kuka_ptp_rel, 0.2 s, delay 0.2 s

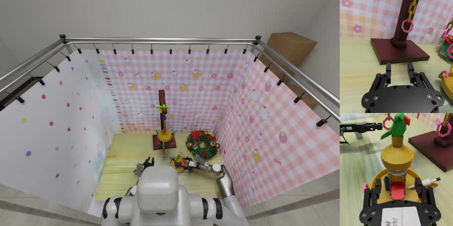R joints -16 45 1 -105 30 3 60, 350 -152 101, 33 91 -26, 94 -34 0, 61. L joints 36 14 15 -117 -16 -11 -1, 380 121 95, 96 -28 0, -27 -93 24, 30. Camera -113 -31 1173, 69 0 -72, 0 -100 1

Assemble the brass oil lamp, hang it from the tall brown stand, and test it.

R: PTP_REL {A1 0.00, A2 0.01, A3 -0.01, A4 0.00, A5 -0.10, A6 0.00, A7 0.00}
R: GRIP(62.1)
L: PTP_REL {A1 0.08, A2 -0.03, A3 -0.03, A4 0.25, A5 -0.07, A6 -0.20, A7 0.03}
L: GRIP(30.5)
